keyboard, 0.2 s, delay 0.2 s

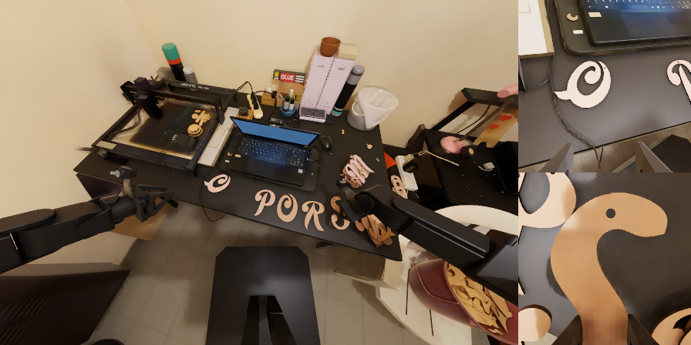R 327 572 153, -1 100 0, 93 1 38, 26. L -284 441 183, 53 58 61, 83 -23 -50, 38. Base. Camera 644, 1 86 50, 100 -1 0

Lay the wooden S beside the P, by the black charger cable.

R> a62 r3 w10 e1 j1 x6
